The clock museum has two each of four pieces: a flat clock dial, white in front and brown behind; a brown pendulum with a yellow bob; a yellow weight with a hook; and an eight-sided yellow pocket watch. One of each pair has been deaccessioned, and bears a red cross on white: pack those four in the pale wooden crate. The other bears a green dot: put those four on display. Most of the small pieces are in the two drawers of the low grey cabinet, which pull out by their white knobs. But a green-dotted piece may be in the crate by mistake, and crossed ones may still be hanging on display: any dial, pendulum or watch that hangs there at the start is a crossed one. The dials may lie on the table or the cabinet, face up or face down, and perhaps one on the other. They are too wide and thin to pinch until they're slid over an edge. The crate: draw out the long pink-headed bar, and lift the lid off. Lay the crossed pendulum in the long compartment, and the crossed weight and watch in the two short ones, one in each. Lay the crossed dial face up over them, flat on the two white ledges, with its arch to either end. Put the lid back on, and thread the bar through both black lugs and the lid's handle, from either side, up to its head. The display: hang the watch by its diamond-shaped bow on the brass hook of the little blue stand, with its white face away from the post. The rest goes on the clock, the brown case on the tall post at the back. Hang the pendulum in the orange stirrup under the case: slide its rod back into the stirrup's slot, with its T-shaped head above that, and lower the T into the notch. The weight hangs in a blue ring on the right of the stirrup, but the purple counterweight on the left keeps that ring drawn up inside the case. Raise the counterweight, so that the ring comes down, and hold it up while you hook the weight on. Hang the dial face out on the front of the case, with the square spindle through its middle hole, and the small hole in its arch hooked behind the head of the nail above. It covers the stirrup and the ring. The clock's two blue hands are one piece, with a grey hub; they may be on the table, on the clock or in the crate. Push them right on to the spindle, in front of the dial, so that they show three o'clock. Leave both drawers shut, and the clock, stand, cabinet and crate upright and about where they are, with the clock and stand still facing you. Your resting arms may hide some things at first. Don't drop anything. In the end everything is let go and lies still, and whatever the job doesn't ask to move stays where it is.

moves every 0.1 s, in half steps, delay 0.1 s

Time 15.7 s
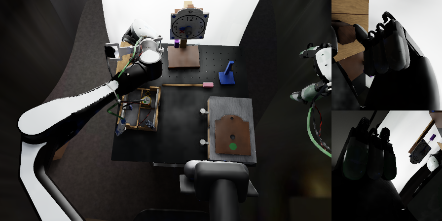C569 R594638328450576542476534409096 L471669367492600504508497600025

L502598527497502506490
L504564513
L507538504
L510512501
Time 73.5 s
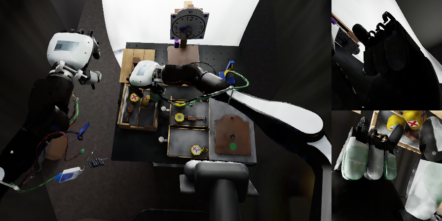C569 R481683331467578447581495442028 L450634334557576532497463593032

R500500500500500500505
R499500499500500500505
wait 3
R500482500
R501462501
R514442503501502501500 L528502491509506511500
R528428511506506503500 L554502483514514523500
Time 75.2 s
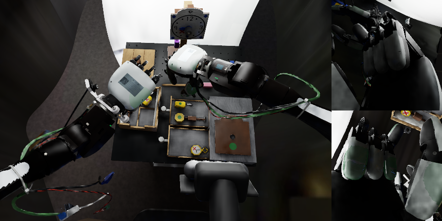C569 R512655329449580469557504418029 L487641318555582516563447557033

R654448509517542500500 L573576454490578507508
R654452506516542501500 L576580454486580506507
R654460503516542501500 L580582453485580510508
R656464502516544501500 L587580454486580511508
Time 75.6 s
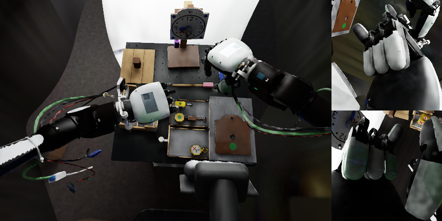C569 R537646330443582490536513407029 L500656306546586478588457518036

R657470500516546501500 L596578451485578518508
R656474499514546503500 L600578447485578524507
R657482498514544503500 L601572446489574531508
R657486495514544503500 L603570441492572534507
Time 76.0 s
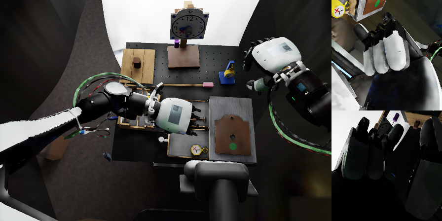C569 R562640330442580513509523403029 L511673296510587452593475474040

R656492493514544500500 L590550451495556525507
R651496492513544499500 L575532459496540516506
R622502491508534497500 L545514474499522507506
R590504491506524497500 L523504489499510501505
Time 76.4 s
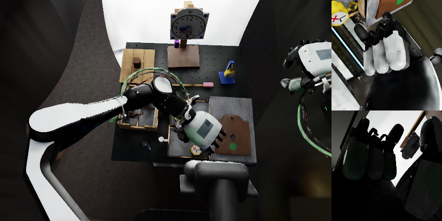C569 R587638330446576536482531407029 L524682288479585451584490446042

R552504493501512496500 L508500497499504499505
R524502496500504494500 L501500501500500500505
R507500499 L500500500500500500505
L500500500500500500505
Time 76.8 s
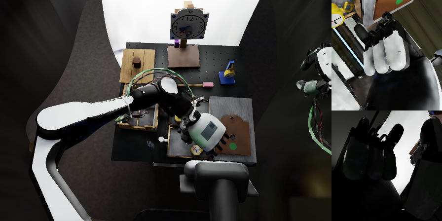C569 R596638329450576542475533409029 L525683288477584452582490444042

L500500500500500500505
L500500500500500500505
L499510496500504500505
L497520494500506500505
L497518494
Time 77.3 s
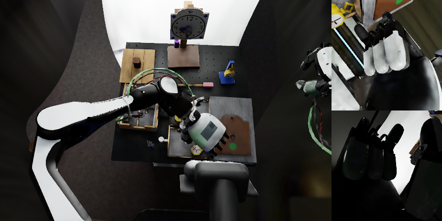C569 R596638329450576542475533409029 L525683288477585452582490443043

L496520493497504503500
L496520493
L496522493499506501500
L496522493499506501500
